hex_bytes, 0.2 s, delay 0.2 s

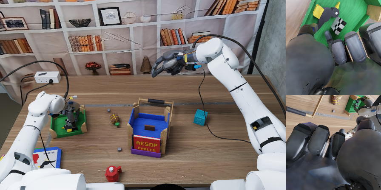R 41 626 798, -64 69 -33, 3 -41 -91, 37, tips -63 -140 232, -60 -187 231, -28 -136 138, -7 -141 132, 7 -152 120. L -355 922 777, -18 95 -24, -18 21 96, 21, tips -62 152 219, -63 183 219, -32 148 126, -15 158 120, 5 162 111. Camera 963, -1 68 73, 100 1 0

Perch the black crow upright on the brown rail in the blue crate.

8008008008008008009768008008008008008008008008008008008008008008007EC80F839800800800CA0800800800800800800800800800800800800800800800
